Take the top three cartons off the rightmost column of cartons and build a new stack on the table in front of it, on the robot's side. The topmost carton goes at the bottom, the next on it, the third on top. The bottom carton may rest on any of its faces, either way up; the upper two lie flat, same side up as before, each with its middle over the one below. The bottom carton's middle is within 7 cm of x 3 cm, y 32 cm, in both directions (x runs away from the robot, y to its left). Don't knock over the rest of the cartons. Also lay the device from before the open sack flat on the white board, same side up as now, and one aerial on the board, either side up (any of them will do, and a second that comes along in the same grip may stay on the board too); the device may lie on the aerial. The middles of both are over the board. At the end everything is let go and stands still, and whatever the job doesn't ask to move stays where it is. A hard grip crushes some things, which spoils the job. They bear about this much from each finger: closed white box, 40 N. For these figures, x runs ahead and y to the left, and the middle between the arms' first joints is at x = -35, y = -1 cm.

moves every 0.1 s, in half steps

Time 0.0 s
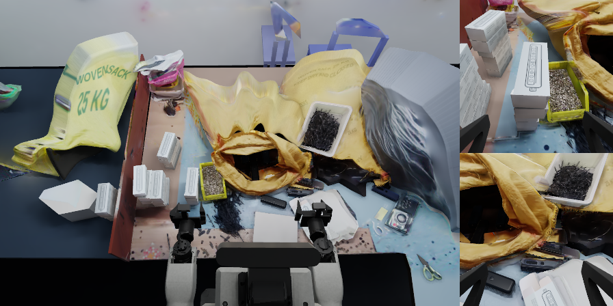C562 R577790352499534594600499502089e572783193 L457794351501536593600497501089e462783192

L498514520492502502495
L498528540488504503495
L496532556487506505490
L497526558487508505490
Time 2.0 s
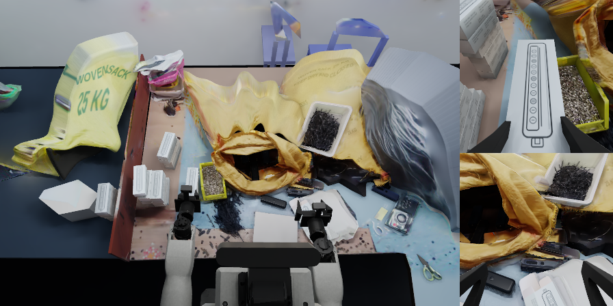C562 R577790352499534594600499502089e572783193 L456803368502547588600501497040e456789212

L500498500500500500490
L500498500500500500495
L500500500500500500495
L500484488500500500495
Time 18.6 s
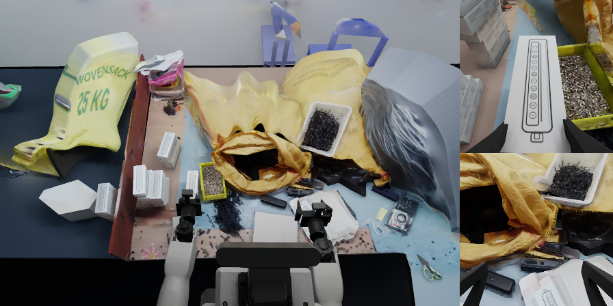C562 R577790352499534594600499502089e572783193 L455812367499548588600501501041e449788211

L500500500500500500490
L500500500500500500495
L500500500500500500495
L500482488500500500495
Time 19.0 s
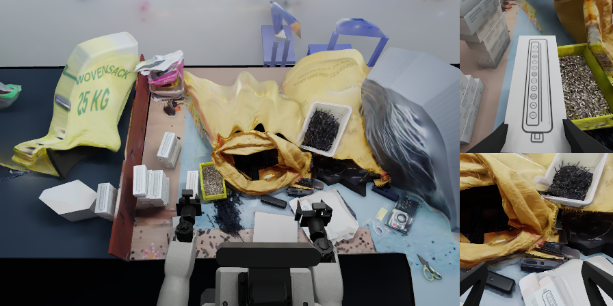C562 R577790352499534594600499502089e572783193 L455812367499548588600501501041e449788210

L500464477500500500505
L502468483
L497488490
L496502498
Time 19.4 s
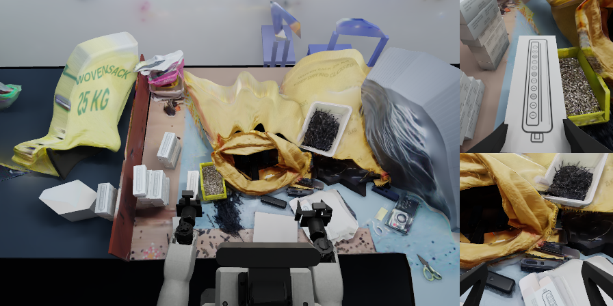C562 R577790352499534594600499502089e572783193 L456807364500548588600501500041e449788208

L495502499
hold
hold
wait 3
L491498473500498500500
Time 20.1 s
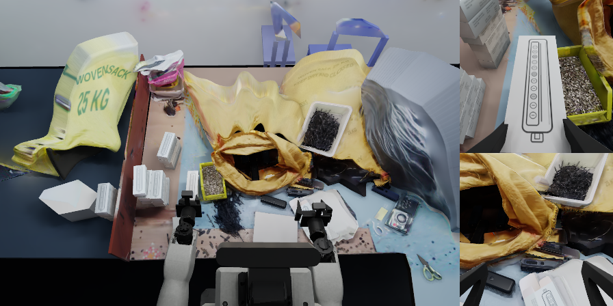C562 R577790352499534594600499502089e572783193 L455808364499548588600501500041e449787207

L485498442500496500500
L480500422500494500500
L491508441
L491506445499496498500
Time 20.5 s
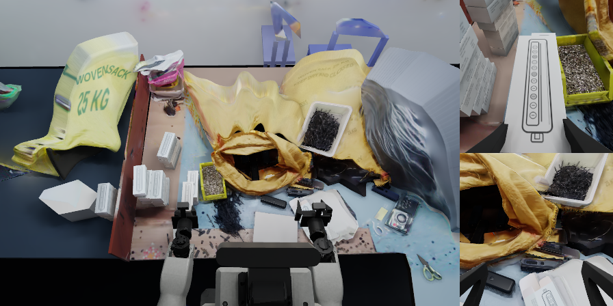C562 R577790352499534594600499502089e572783193 L452809352497548587600501503041e449783195

L486496441500496500500
L480490430502494499500
L487504443
L488514444497496499500
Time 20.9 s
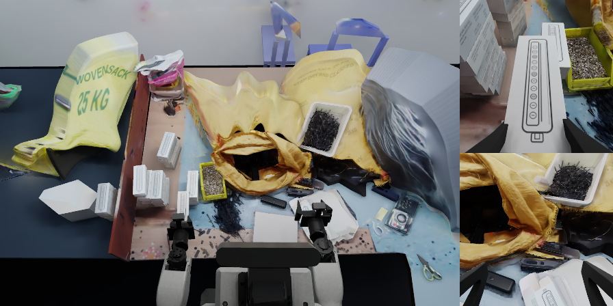C562 R577790352499534594600499502089e572783193 L448808341494548587600500507041e450777184

L485514442500494500500
L477512433501492502500
L485520446
L488538463497498499500
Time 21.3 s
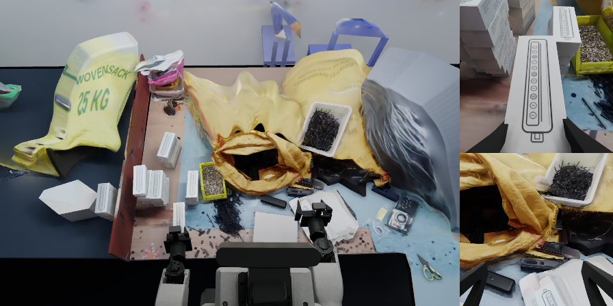C562 R577790352499534594600499502089e572783193 L445812330490548587599501511041e451772175

L484548477502496499500
L479564473
L489554474
L493550483497498499500e517500497
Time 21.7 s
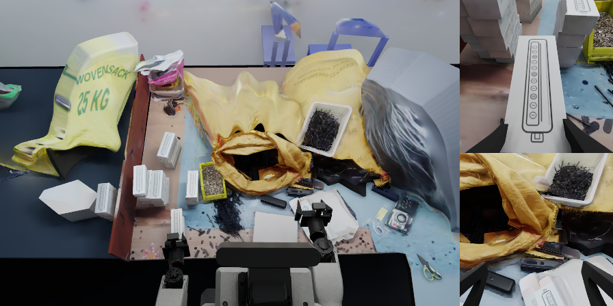C562 R577790352499534594600499502089e572783193 L442821326488548587599501513041e451770173

L493544495e520506507
L495544499500496500500
L496542498
L498524501
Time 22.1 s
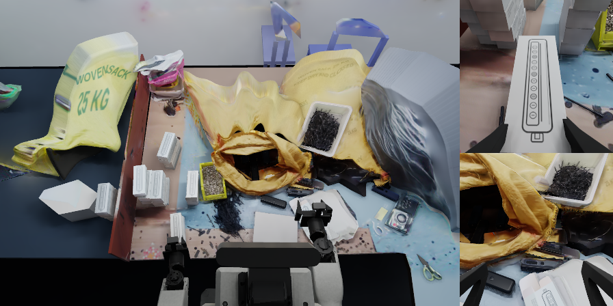C562 R577790352499534594600499502089e572783193 L440831324486549586599501515041e454771174

L500516504
L502516503
L502516503
L503518501
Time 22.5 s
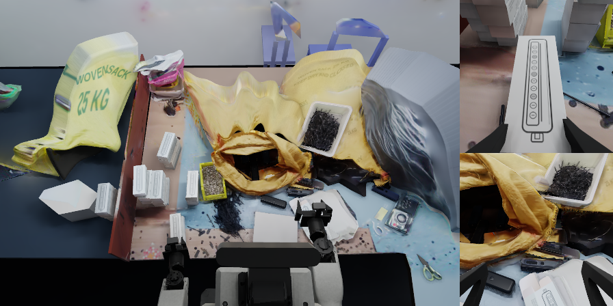C562 R577790352499534594600499502089e572783193 L439834325486548586599501516041e454772175

L503514501
L504514502
L504514502
L505510504
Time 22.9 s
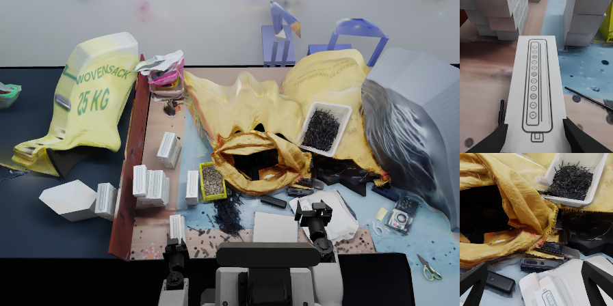C562 R577790352499534594600499502089e572783193 L438836324485548586599501516041e454773175

L505504504502500499532
L506500503502500499532
L505502501500502500521
L504502500
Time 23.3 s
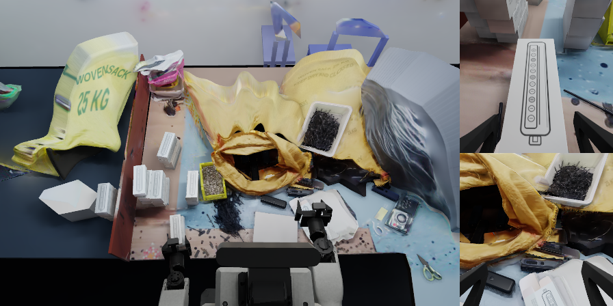C562 R577790352499534594600499502089e572783193 L439836325486547587599501516072e455773176

L504502500
hold
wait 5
L502458515
L503416529
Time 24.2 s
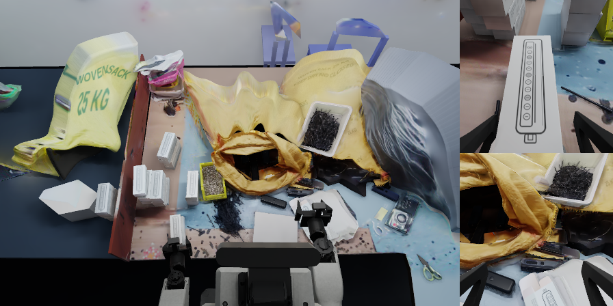C562 R577790352499534594600499502089e572783193 L440834326487550586599501515072e455773176

L515412554504502500500
L524444565504506500500
L526474568500508500500
L516484544
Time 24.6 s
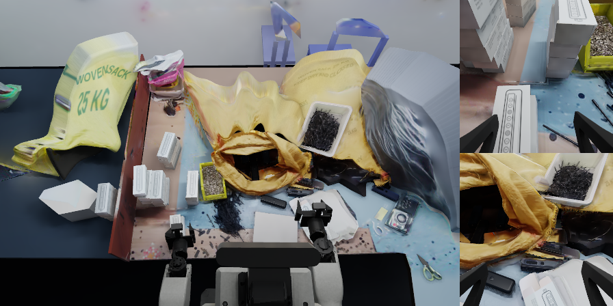C562 R577790352499534594600499502089e572783193 L445822338490548587599500511072e454777183

L516482546503504501500
L524486553500506500500
L530486559500508500500
L520478551503506501500
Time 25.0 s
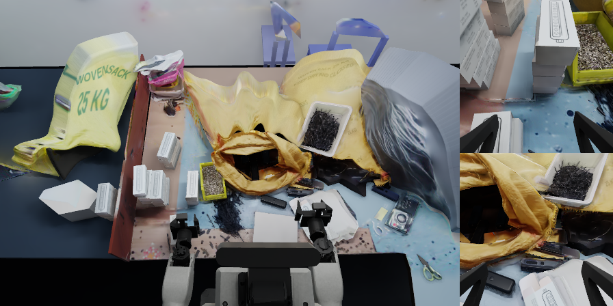C562 R577790352499534594600499502089e572783193 L450820347494548588600500507072e453782191

L513484539
L515490533500504500500
L515492530
L509490527
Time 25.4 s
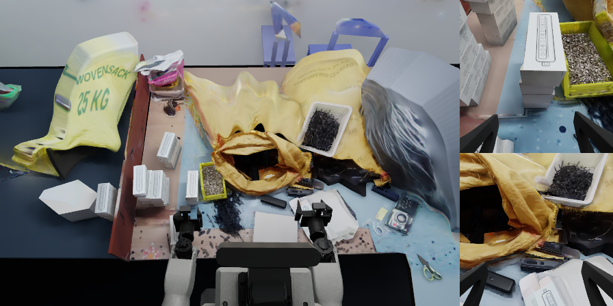C562 R577790352499534594600499502089e572783193 L453818353496548588600500504072e453784197

L507490524501502502500
L507496517
L505498513
L503498512500502500500
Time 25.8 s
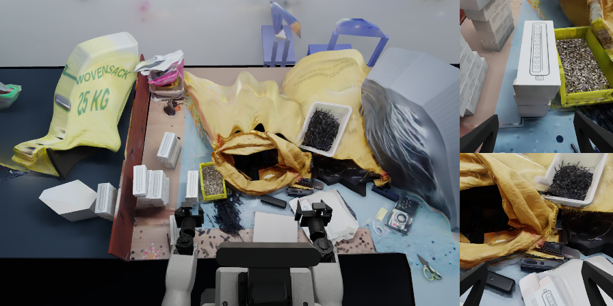C562 R577790352499534594600499502089e572783193 L454817356497548588600500503072e453785200

L505496513
L504496514
L503498510
L500498504
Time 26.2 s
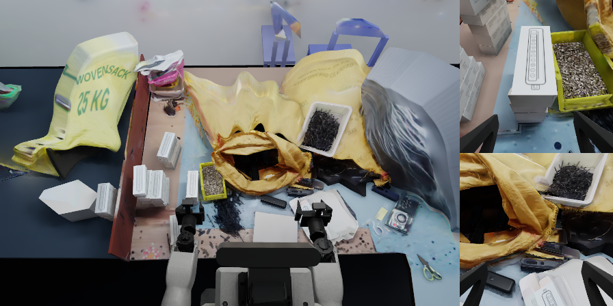C562 R577790352499534594600499502089e572783193 L455816359498547588600500502072e452786202

hold
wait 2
L496510521500502500500
L494518545
L493512560
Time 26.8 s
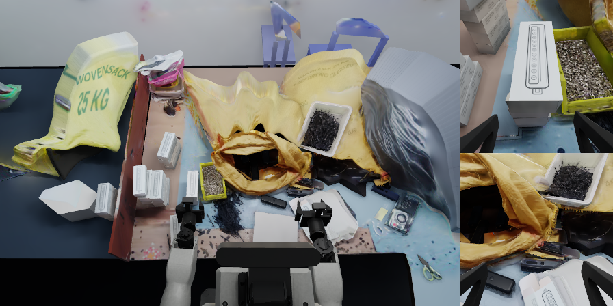C562 R577790352499534594600499502089e572783193 L455820362498549587600501502072e452787205

L497498558
L503496540
L502500527
L501504522
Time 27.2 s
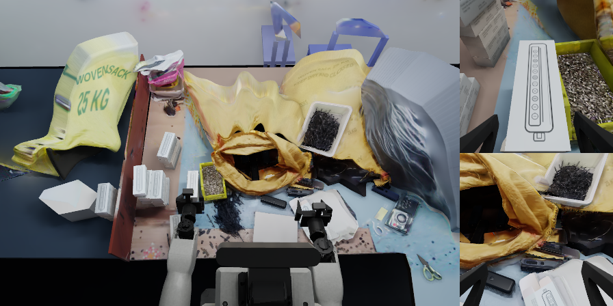C562 R577790352499534594600499502089e572783193 L454819371498547588600501502072e452789214

L501504513500502500495
L502502503500502500495
L501498502500500500490
L498498501500500500490
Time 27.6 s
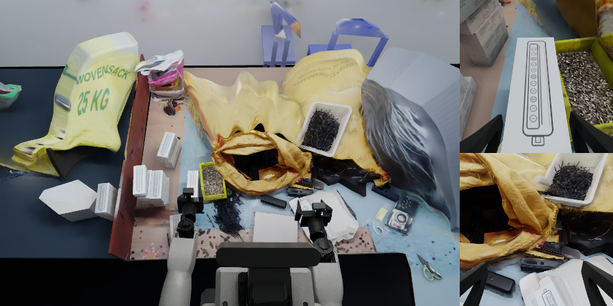C562 R577790352499534594600499502089e572783193 L454820372499548588600501501064e452790215

L500498500500500500490
L498496501500500500490
L500498500500500500490
L500500500500500500490
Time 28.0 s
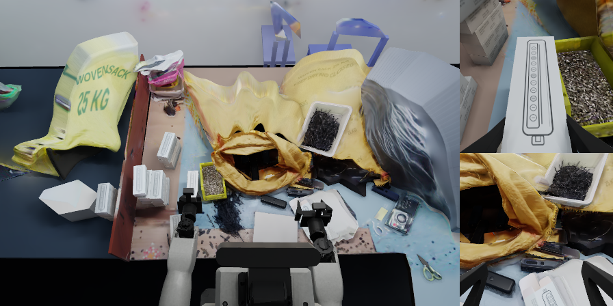C562 R577790352499534594600499502089e572783193 L454820372499548588600501501047e452790215

L500500500500500500490
L498500501500500500490
L500498500502500499490
L500498500502500499490
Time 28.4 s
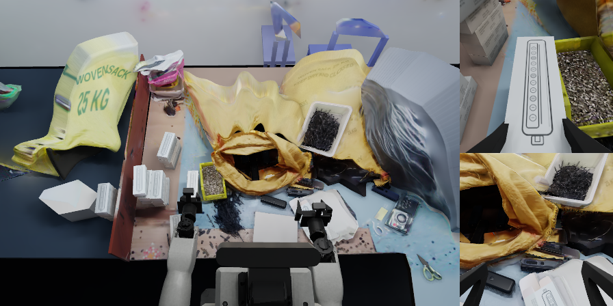C562 R577790352499534594600499502089e572783193 L454820372499548588600501501040e452790215

L500500500500500500490
L500500500500500500495
L500500500500500500495
L500482488500500500495
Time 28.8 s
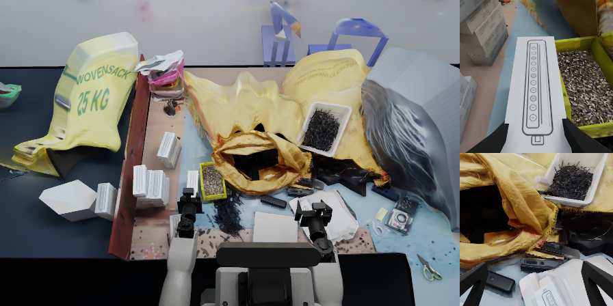C562 R577790352499534594600499502089e572783193 L455820372499548588600501501040e452790215

L500464477500500500505
L502468483
L499490491
L498502497
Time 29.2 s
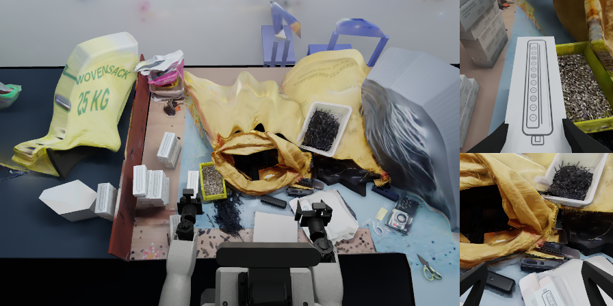C562 R577790352499534594600499502089e572783193 L455815369500548588600500500041e451789212

hold
hold
hold
hold
L490500471500498500500
